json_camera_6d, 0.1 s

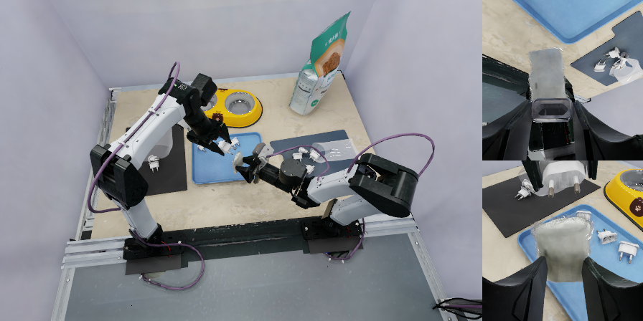R -5 11 846, -86 -43 27, 51 -76 40, 34. L -58 -46 806, 30 45 84, 50 -83 26, 38. Camera 889, -2 -49 -87
{"right": {"position": [-0.005, 0.011, 0.846], "rotation": [-0.033, -0.485, -0.874, 0.510, -0.760, 0.403], "gripper": 0.034}, "left": {"position": [-0.058, -0.046, 0.806], "rotation": [-0.810, -0.343, 0.475, 0.501, -0.826, 0.258], "gripper": 0.038}}

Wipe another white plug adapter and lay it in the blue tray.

{"right": {"position": [-0.005, 0.011, 0.847], "rotation": [-0.033, -0.485, -0.874, 0.510, -0.760, 0.403], "gripper": 0.000}, "left": {"position": [-0.057, -0.048, 0.805], "rotation": [-0.806, -0.349, 0.478, 0.505, -0.827, 0.248], "gripper": 0.000}}
